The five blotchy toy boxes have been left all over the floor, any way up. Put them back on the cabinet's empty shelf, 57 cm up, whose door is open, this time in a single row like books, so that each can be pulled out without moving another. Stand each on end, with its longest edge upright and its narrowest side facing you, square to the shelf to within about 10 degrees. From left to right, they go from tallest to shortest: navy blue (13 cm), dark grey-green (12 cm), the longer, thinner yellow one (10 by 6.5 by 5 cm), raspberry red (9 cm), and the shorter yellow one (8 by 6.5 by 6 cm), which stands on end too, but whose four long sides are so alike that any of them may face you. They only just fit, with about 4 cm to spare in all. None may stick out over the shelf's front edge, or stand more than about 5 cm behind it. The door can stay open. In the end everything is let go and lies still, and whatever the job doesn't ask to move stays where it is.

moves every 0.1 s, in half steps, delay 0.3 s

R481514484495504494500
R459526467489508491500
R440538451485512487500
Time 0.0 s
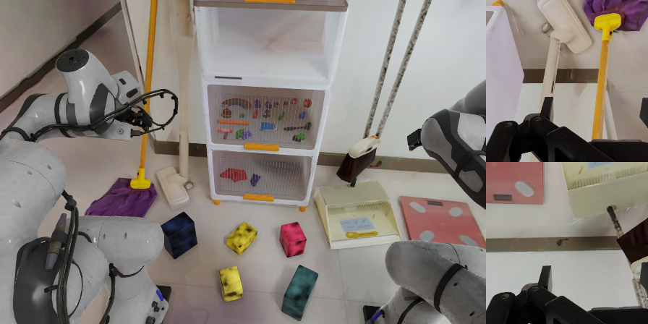C542 R633649430505587550400501508089e606609281 L417648453505587549401499512089e416607301

R431542442485516487500
R430542436485516487500
R445532445489514491500
R443532445489514493500
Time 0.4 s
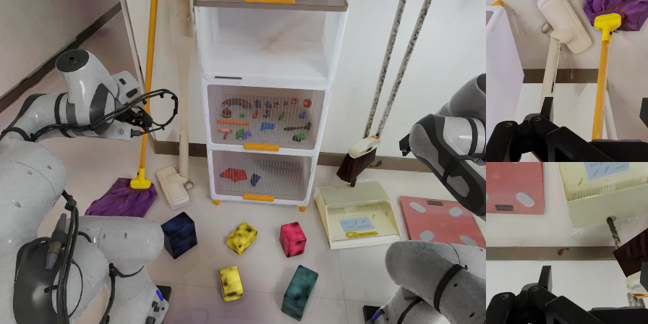C542 R627654427511590543401507512089e604610280 L417648453505587549401499512089e416607301

R439534443490514495500
R431540440488516495500
R444532451490512495500
R443534449490514497500
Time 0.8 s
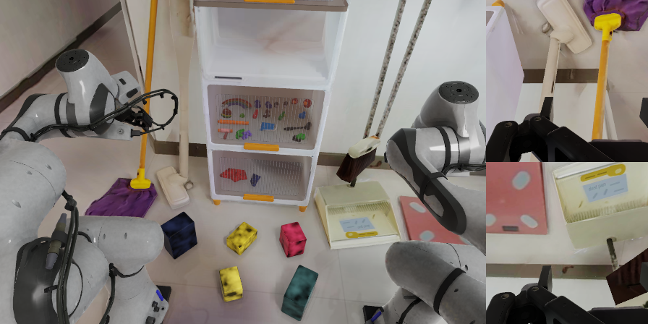C542 R618660419518592535402513517089e602615277 L417648453505587549401499512089e416607301

R441536447490514497500
R433542442488516497500
R446534451490514497500
R445534449490514499500
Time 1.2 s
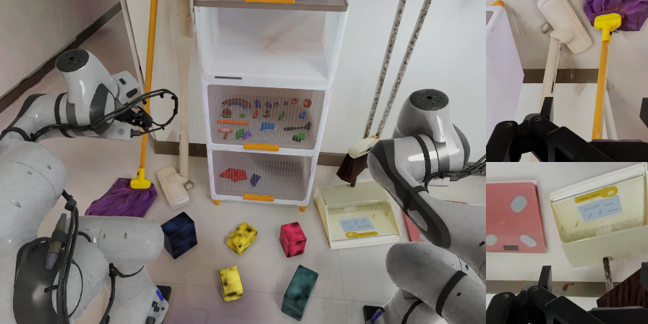C542 R609665413522593528404517522089e603617275 L417648453505587549401499512089e416607301

R441536447488516501500
R433542442486516501500
R444534453490514501500
R442536453488514503500
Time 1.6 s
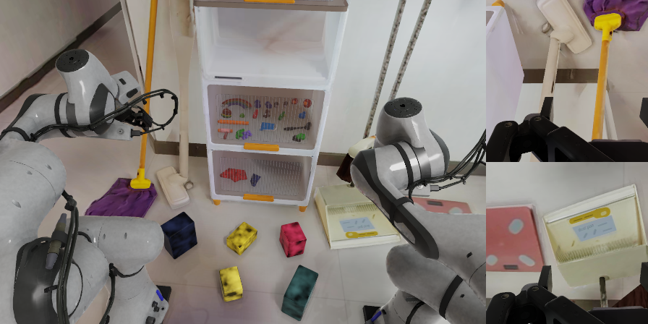C542 R600671406525595521405519526089e604619274 L417648453505587549401499512089e416607301

R438540451486514505500
R429544446482516506500
R442536453486514503500
R438536453484514503500
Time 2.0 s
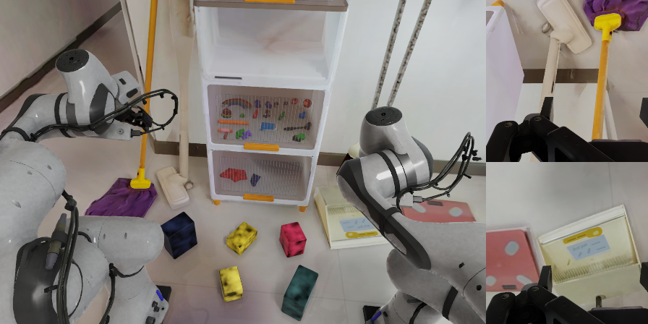C542 R592677400524596515407519531089e605619274 L417648453505587549401499512089e416607301

R433538450485514507500
R425542444483514508500e495480514
R436532453485512507500e493482513
R436534453485512507500
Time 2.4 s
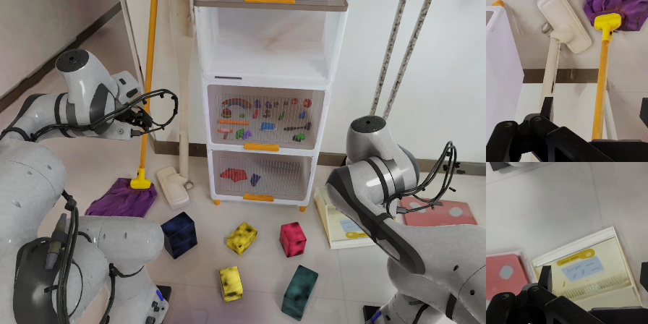C542 R584683394522597507408518535089e606617275 L417648453505587549401499512089e416607301

R431536450483512510500
R425542444481514512500
R438534451483512510500
R436536451483510510500
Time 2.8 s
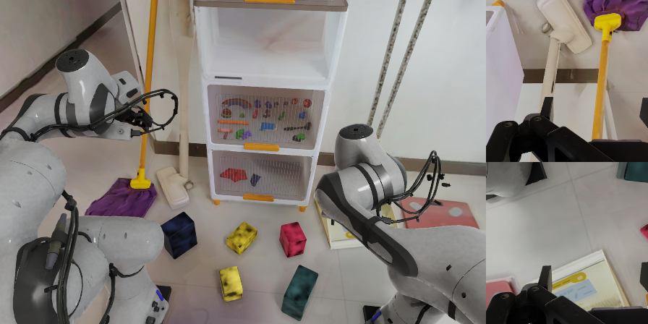C542 R575689388517598500409516539089e607615276 L417648453505587549401499512089e416607301

R431540450483510514500
R425548446481512516500
R438540457485510513500e495480516
R440546461485510513500e494478519
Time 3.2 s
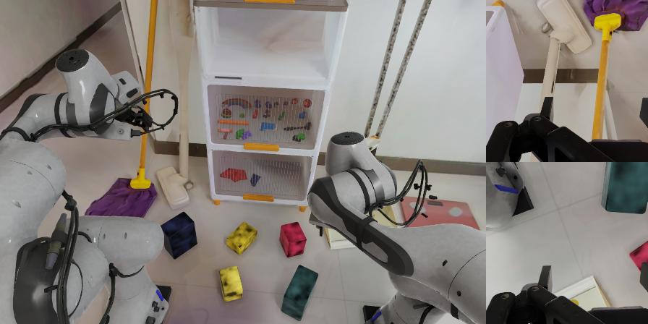C542 R566695381511599491410514542089e607612278 L417648453505587549401499512089e416607301

R439552463485510517500
R434558462486512519500
R447550468487510515500
R455550472489508515500
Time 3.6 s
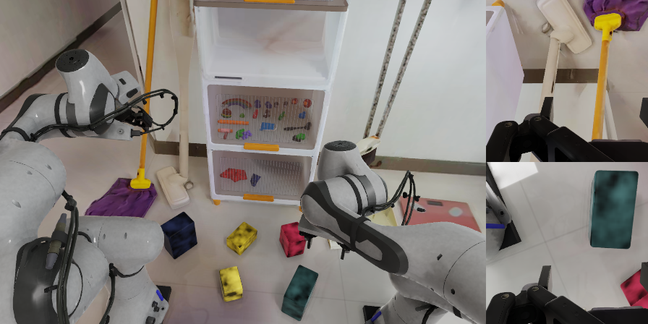C542 R557701374502598482411510544089e607609281 L417648453505587549401499512089e416607301

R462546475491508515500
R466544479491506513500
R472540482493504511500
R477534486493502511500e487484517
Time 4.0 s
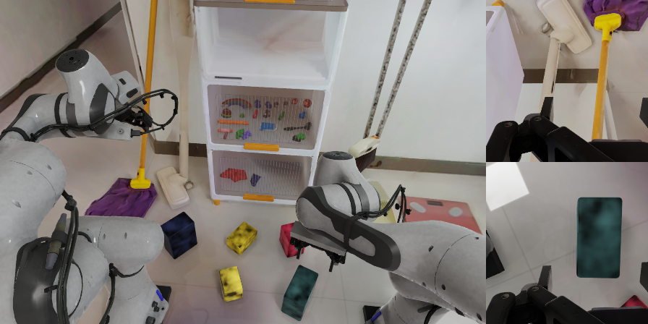C542 R550708369493597476412505547089e607606284 L417648453505587549401499512089e416607301

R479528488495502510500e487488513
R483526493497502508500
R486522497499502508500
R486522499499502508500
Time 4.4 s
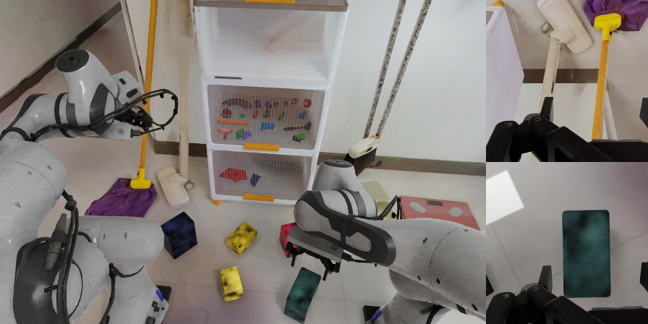C542 R546712366488595472413503548089e606603287 L417648453505587549401499512089e416607301

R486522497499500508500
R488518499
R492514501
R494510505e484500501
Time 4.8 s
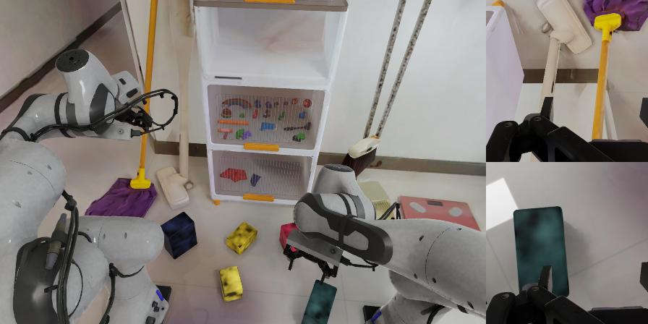C542 R545715365485594471413501549089e606602288 L417648453505587549401499512089e416607301

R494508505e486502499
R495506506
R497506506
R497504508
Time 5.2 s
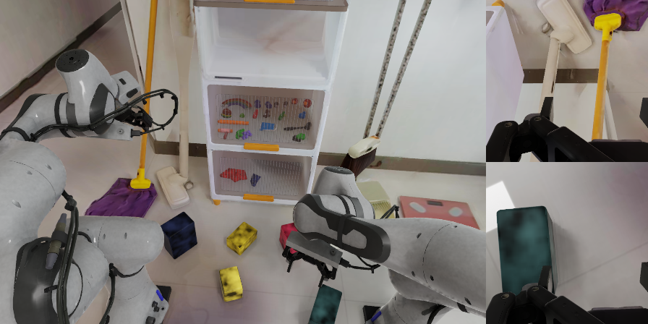C542 R544716364484594470413501549089e605601289 L417648453505587549401499512089e416607301

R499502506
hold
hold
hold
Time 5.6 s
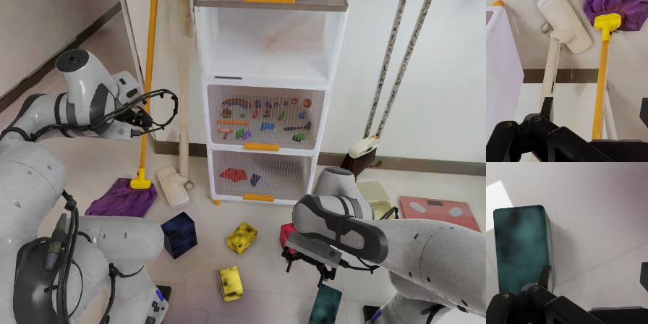C542 R544717365483594470413500549089e604601289 L417648453505587549401499512089e416607301

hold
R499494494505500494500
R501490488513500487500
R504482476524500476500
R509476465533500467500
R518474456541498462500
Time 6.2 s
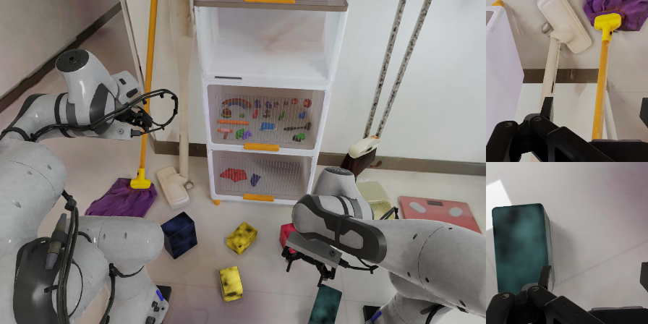C542 R544717365484594471413500549089e606603287 L417648453505587549401499512089e416607301

R526472452545498462500
R538476453547498466500
R546478456549498468500e622642427
R555484463550496474500e630644445
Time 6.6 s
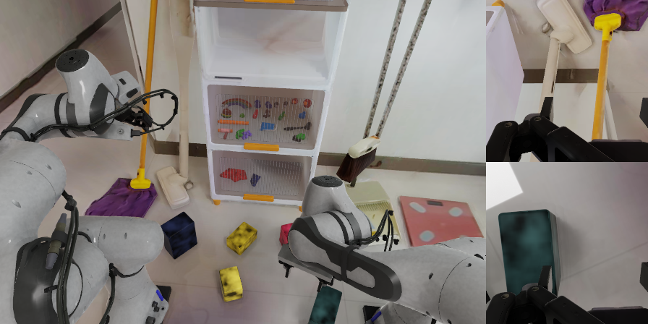C542 R544715359499599486412506547089e615611279 L417648453505587549401499512089e416607301

R556488471546498478500
R554490479541498484500
R549494490535500491500
R546498498528500496500
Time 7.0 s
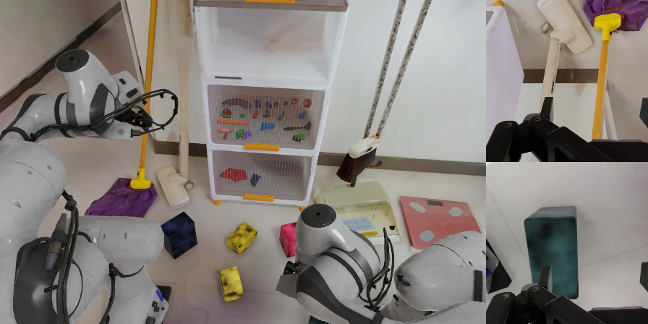C542 R548715351512599507411508544089e630626272 L417648453505587549401499512089e416607301

R540500503524502496500
R536500501520502496500
R532502499518502496500
R532502497516502499500
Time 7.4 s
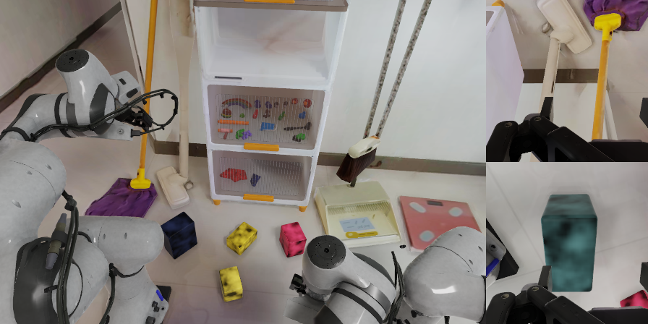C542 R553716350515596522410504543089e643637271 L417648453505587549401499512089e416607301

R532502495516502499500
R526500494512502499500
R520496494508502499500
R516494497
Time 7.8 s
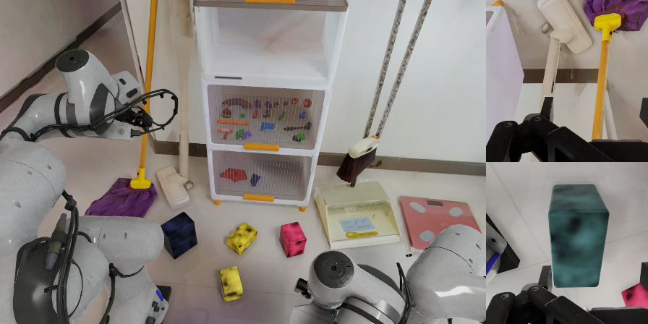C542 R556717350515594529409501542089e650641273 L417648453505587549401499512089e416607301

R514494497
R514496495
R514496495
R510494495
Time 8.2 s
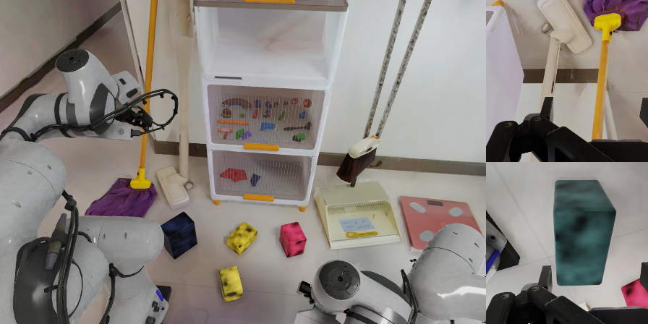C542 R557717350514593533409500542089e654644274 L417648453505587549401499512089e416607301

R506494497
R504496500
R504496500
hold
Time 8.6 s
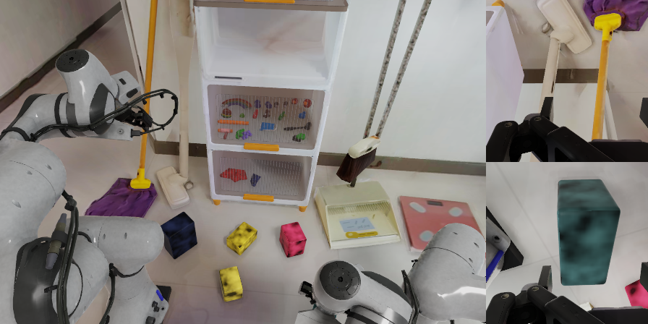C542 R558717349515593532410500543089e655645274 L417648453505587549401499512089e416607301

hold
hold
hold
hold
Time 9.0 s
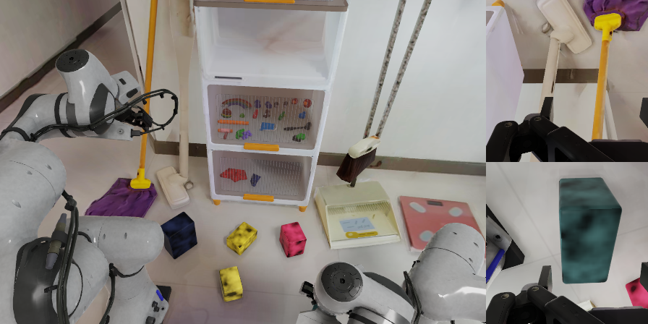C542 R559717349516593533410500543089e655646275 L417648453505587549401499512089e416607301

R502530504
R507560507
R505562508
R501570512
R497574512
R495568510
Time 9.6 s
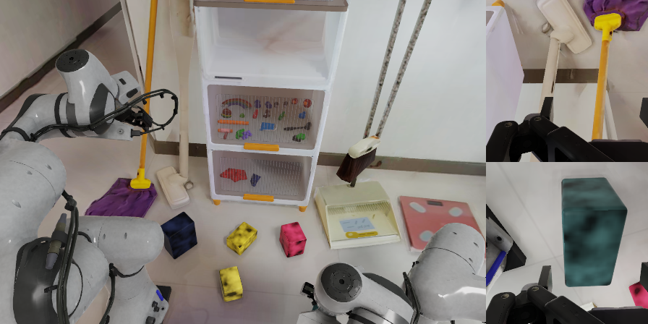C542 R560721350517593533410501544089e655646275 L417648453505587549401499512089e416607301

R497560508
R494542505e475486488
R492530503e479492490
R490520503496496502460
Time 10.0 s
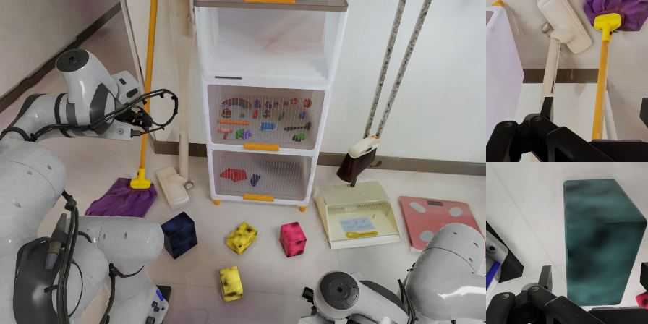C542 R561729351517593534410500544089e654646274 L417648453505587549401499512089e416607301

R488516503496496502460
R488514505498496502460
R488514505498496502460
R492512503498496502460
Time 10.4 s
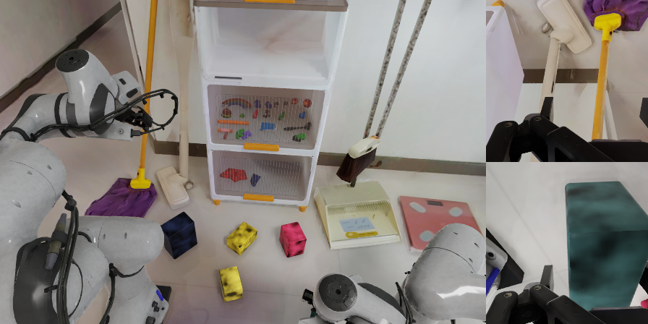C542 R561731351517593533411501545076e653645273 L417648453505587549401499512089e416607301

R496512500498496500460
R496512500498498500460
R496510500500498500460
R496510500
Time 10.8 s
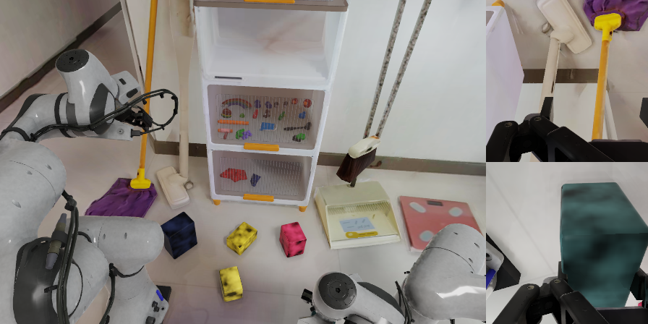C542 R561731352516593532410500544060e652645273 L417648453505587549401499512089e416607301

R496510498
R496510498
R496510498
R492478503503498494490
R489444507509498487490
R478400520516498479490
R466366529518498472490
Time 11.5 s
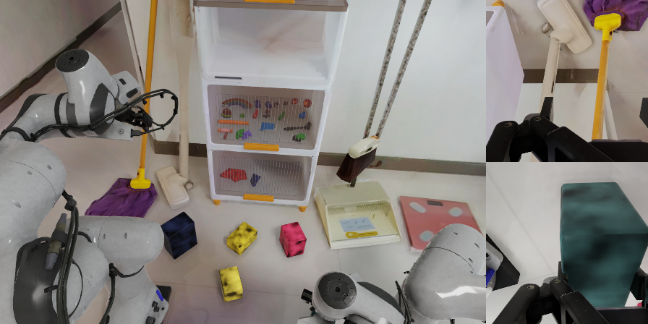C542 R560731352516593533410501543060e651645272 L417648453505587549401499512089e416607301

R453350542520498470490
R446342553523498470490
R445342559525498470490e366496463
R445342561525498470490e371490475
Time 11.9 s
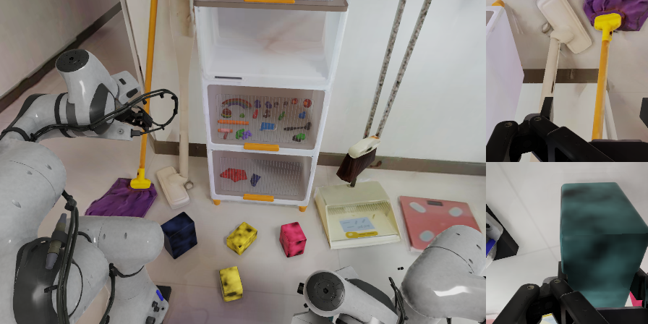C542 R557717356525588541409507541060e642643269 L417648453505587549401499512089e416607301

R445344559526496472490
R445346559524496474490
R445348559522494474490
R445348559522494476490
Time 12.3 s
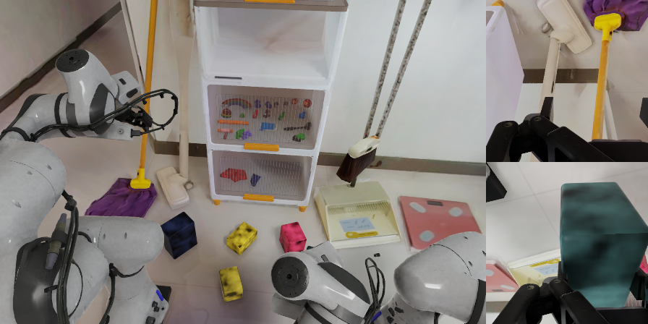C542 R548697367535577553409514539060e624642265 L417648453505587549401499512089e416607301

R443350561520492478490
R441350563520492480490
R438350568521490484490
R434348572523488488490
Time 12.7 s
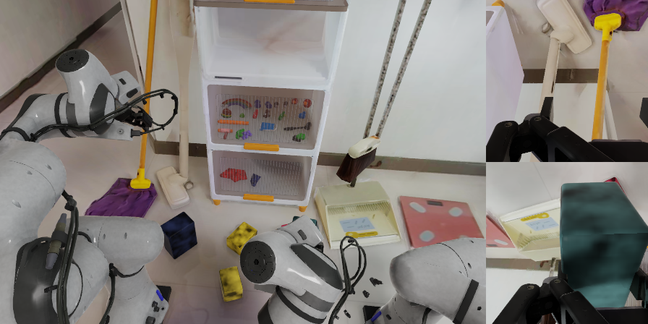C542 R539678378540567563409520537060e608640264 L417648453505587549401499512089e416607301

R432348576523486490490
R434348576523486492490
R434350576522486494490
R434350576522486494490
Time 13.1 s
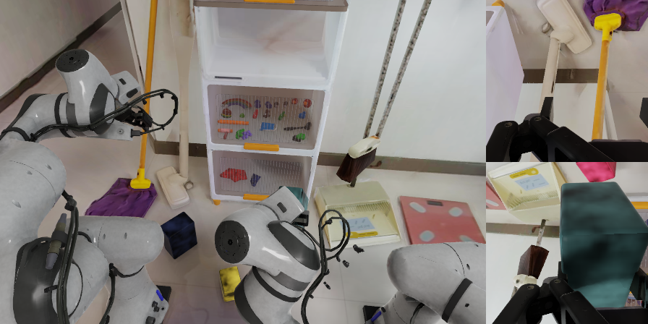C542 R529659389540557572408522533060e595638267 L417648453505587549401499512089e416607301

R432350578522484496490
R433350580524484500490
R435348580524484502490
R437348580524484504490
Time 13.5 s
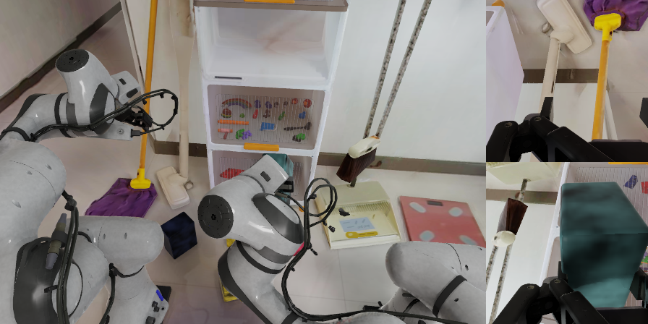C542 R519641401535548580406521528060e584635271 L417648453505587549401499512089e416607301

R439348580523484506490
R441346579523484508490
R445344581523484510490
R447342583525484512490
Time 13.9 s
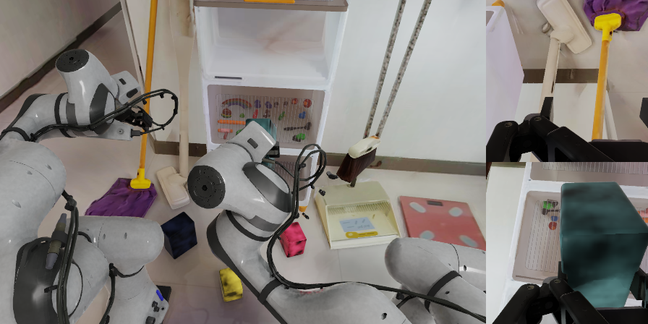C542 R509623415526540588404515522060e575631278 L417648453505587549401499512089e416607301

R459338580525484514490
R468334575525484516490
R482372548519488510490
R490412521512492505490
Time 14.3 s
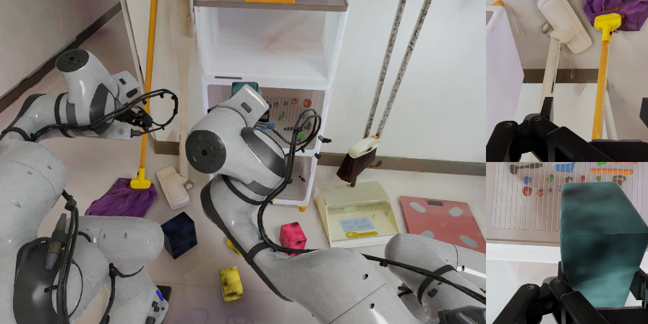C542 R500605428516532594401506515060e568626285 L417648453505587549401499512089e416607301

R494446499506496501490
R495460488506498499490
R499462486506500497490
R501466486506500497490
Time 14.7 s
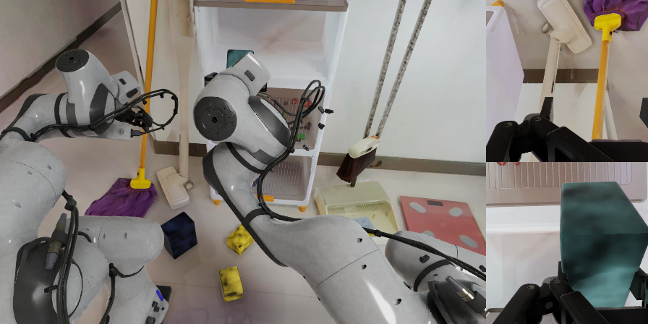C542 R498593436510527596401500510060e565621291 L417648453505587549401499512089e416607301

R503470490
R505482492
R506492495
R504500498
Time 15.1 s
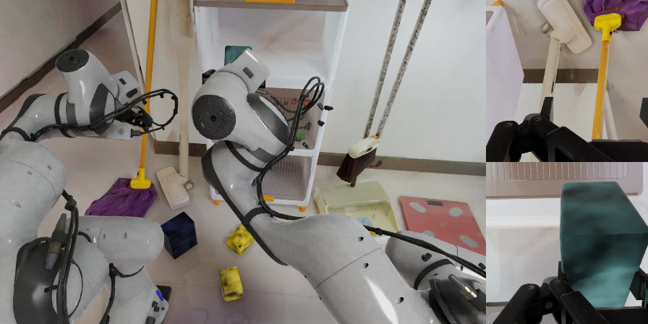C542 R497590435509525596400501510060e565621291 L417648453505587549401499512089e416607301

R502504498
R502506500
R502506498
R502504498
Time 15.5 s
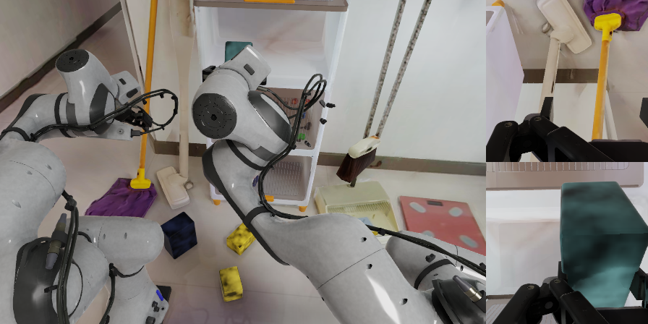C542 R498588434510524597400501510060e565621291 L417648453505587549401499512089e416607301

R502504498
hold
hold
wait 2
R500496502514500497490
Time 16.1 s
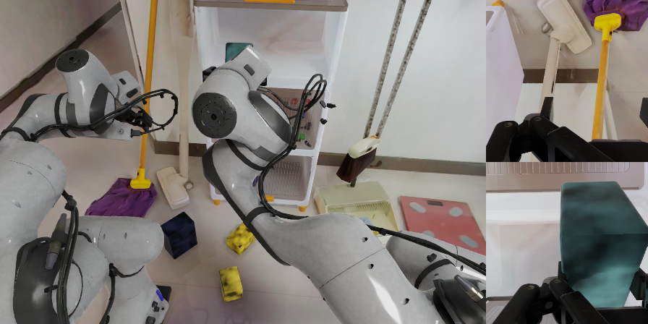C542 R498589434510525596400501510060e566621291 L417648453505587549401499512089e416607301

R498492504529500491490
R499490506541498490490
R499492506551500492490
R505490508556502493490
R507486507560502493490
R509482507562502493490
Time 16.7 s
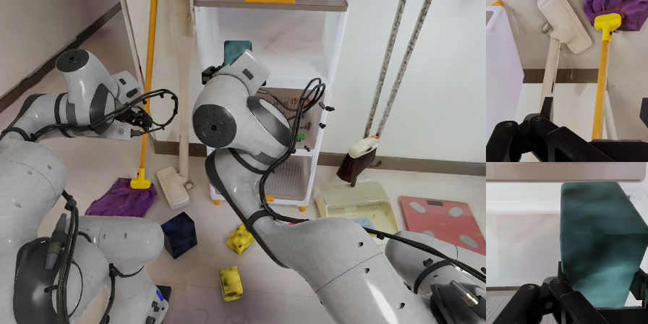C542 R497587435509514599400503508060e564625289 L417648453505587549401499512089e416607301

R511482507562502495490
R510482505562502495490
R510480501564502492490
R505484516550502494490e445618539
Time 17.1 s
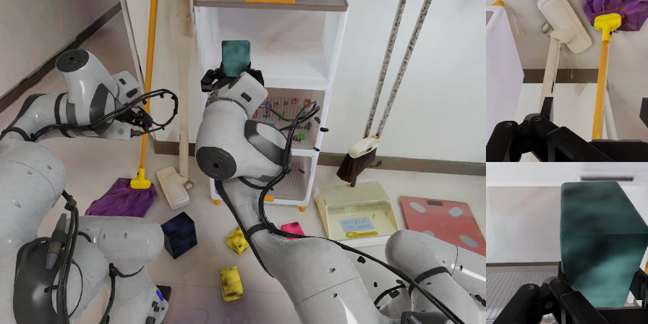C542 R496586436508491599400503508060e557639288 L417648453505587549401499512089e416607301

R500488528536502495490e455574542
R501492554522500496490
R505494576512498499490
R502494572508498499490
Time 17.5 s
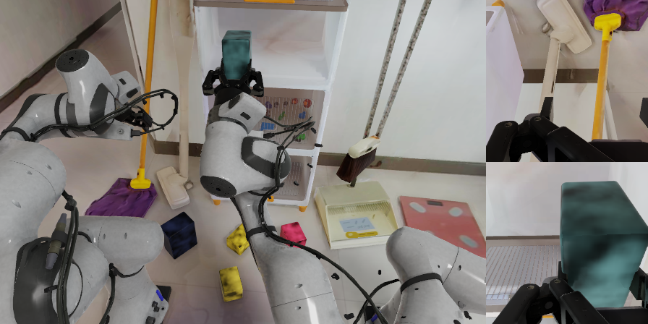C542 R497585438509469595401503511060e550653292 L417648453505587549401499512089e416607301

R499496582506496497490
R496498589504496498490e462484568
R495500577e469480557
R495502585
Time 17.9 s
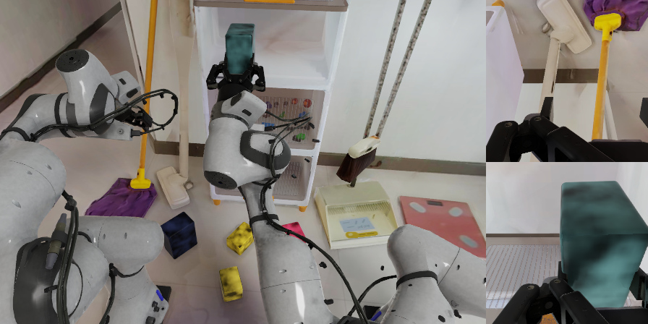C542 R499584448511465593401502512060e545655299 L417648453505587549401499512089e416607301

R494504591500494500490
R493504581500494500490
R493504585500494498490
R493506581500494498490
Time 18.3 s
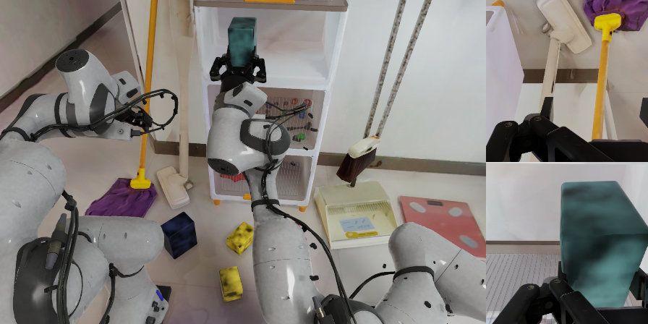C542 R500584459511464593401503513060e540653307 L417648453505587549401499512089e416607301

R492506575500494498490
R493506561498494500490
R494514545498494500490e491490535
R493522533498492500490
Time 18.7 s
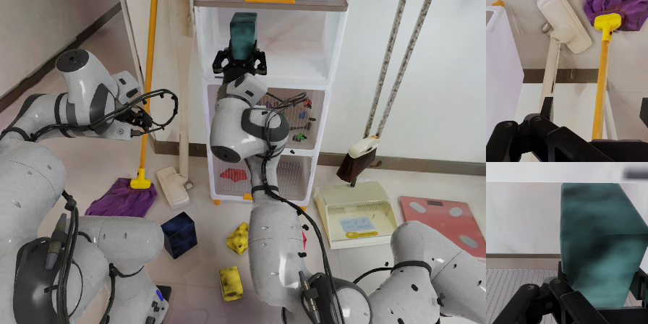C542 R501585470511464593401503513060e537652315 L417648453505587549401499512089e416607301

R494528523498492500490
R496528520500494500490
R500528518
R504526518e497508510
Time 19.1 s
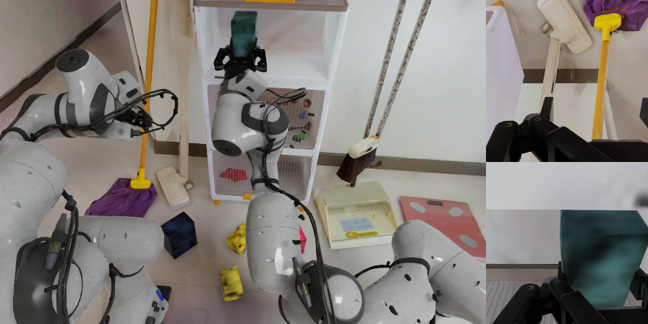C542 R501586474511464593401503512060e536652319 L417648453505587549401499512089e416607301

R506526518e497510510
R505524516
R505518514
R505516512
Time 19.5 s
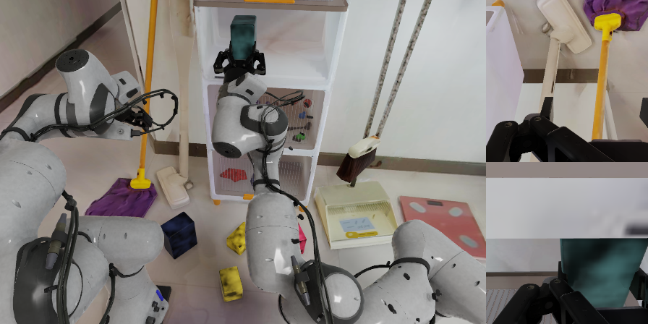C542 R501589475510464593401502512060e536652320 L417648453505587549401499512089e416607301

R503516512
R503516512
R503516512
R503516512
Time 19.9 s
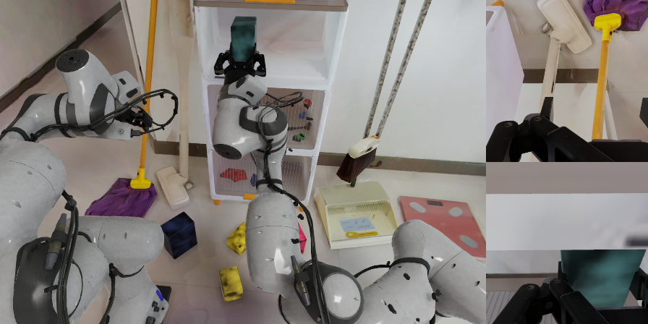C542 R501590476510464593401502512060e536652320 L417648453505587549401499512089e416607301

R503514512
R505512508
R502510504
R502508500
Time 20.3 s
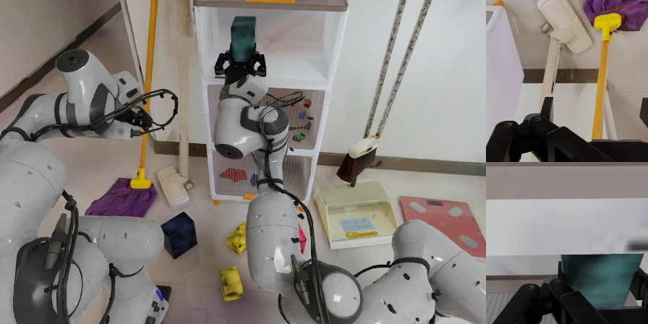C542 R501590477509464593401502510060e535652320 L417648453505587549401499512089e416607301

R500508500
R500508500
R500508500
R502508500
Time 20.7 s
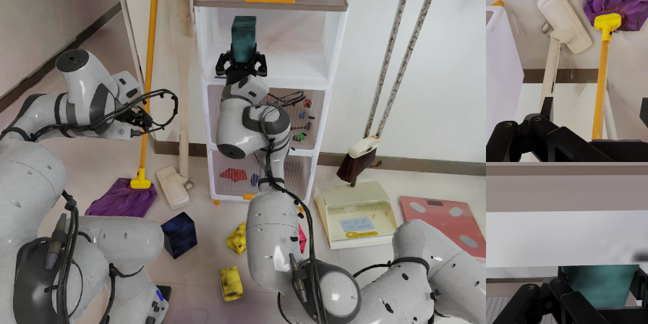C542 R501591477508464593401502510060e535653321 L417648453505587549401499512089e416607301

R500508500
R502508500
R502508500
R500508500
R500508500
R500508500498500498529
R500508500498500498529
R500508500498500498529
